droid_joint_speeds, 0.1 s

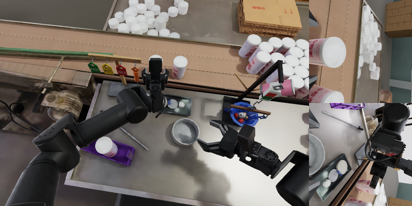R joints 9 -69 20 -132 -46 15 14, 357 -121 166, 46 78 -42, 87 -50 0, 82. L joints -46 26 -63 -88 69 13 62, 622 101 142, 90 12 -42, 14 -99 0, 77. Camera 156 37 785, 42 6 -90, 14 -99 0

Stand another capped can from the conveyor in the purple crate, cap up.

[0.00, 0.00, 0.00, 0.00, 0.00, 0.00, 0.00, 0.23, -0.17, -0.31, 0.00, 0.81, -0.10, -0.12, -0.46, 0.27]
